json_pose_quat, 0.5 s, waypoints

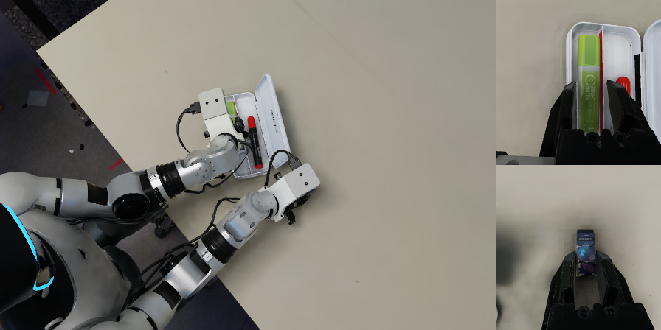R 439 -124 13, 73 -15 -67, -16 -99 4, 19. L 408 97 38, 43 50 -75, 88 -42 23, 31. Camera 258 -165 857, 14 19 -97, 79 -62 -1
{"right": {"position": [0.439, -0.124, 0.013], "rotation": [0.052, 0.912, -0.064, 0.402], "gripper": 0.019}, "left": {"position": [0.408, 0.097, 0.038], "rotation": [0.088, -0.769, -0.534, -0.341], "gripper": 0.031}}

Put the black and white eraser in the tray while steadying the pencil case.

{"right": {"position": [0.438, -0.123, 0.020], "rotation": [0.049, 0.912, -0.062, 0.403], "gripper": 0.000}, "left": {"position": [0.405, 0.099, 0.062], "rotation": [0.088, -0.771, -0.529, -0.343], "gripper": 0.029}}
